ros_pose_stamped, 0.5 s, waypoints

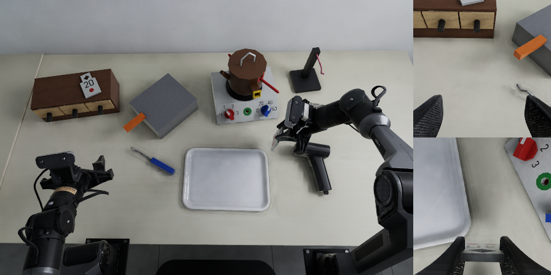R 356 -179 117, 8 59 -80, 98 -20 -4, 32. L 222 341 179, 78 14 -61, 18 -98 0, 75. Camera 0 -1 855, 41 5 -91, 5 -100 -3
right_pose: {position: {x: 0.3563, y: -0.1793, z: 0.1172}, orientation: {x: -0.738, y: -0.597, z: -0.229, w: 0.215}}
right_gripper: {position: 0.0320}
left_pose: {position: {x: 0.2225, y: 0.3414, z: 0.1794}, orientation: {x: -0.894, y: -0.082, z: -0.439, w: 0.038}}
left_gripper: {position: 0.0748}

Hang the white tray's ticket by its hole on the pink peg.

right_pose: {position: {x: 0.4385, y: -0.2651, z: 0.1332}, orientation: {x: -0.917, y: -0.322, z: -0.213, w: 0.095}}
right_gripper: {position: 0.0301}
left_pose: {position: {x: 0.2224, y: 0.3408, z: 0.1785}, orientation: {x: -0.894, y: -0.081, z: -0.438, w: 0.040}}
left_gripper: {position: 0.0755}
